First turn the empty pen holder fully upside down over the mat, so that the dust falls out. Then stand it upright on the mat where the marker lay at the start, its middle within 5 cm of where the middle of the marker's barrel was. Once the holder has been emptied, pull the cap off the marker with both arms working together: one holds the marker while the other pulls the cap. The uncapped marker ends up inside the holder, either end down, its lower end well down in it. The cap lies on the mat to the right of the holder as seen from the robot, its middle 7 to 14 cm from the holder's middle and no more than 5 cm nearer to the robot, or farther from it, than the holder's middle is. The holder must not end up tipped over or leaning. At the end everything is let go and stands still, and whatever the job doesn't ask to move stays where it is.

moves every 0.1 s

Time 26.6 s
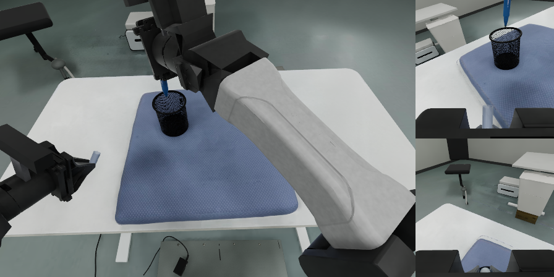C554 R471567351449532580585501553013 L431604309537538585587518454012

hold
hold
R501502500
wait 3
R499514501
R498527503
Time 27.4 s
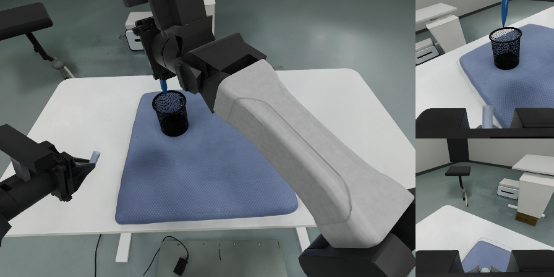C554 R470570353449531580584500554013 L431604309537538585587518454012

R499546502
R501546499
R503532497
R504520496503500502490
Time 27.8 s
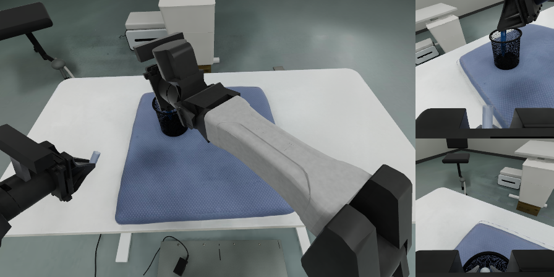C554 R468594355450536579584500554013 L431604309537538585587518454012

R503506496504500503490
R503500495503500503490
R504496494
R504495494
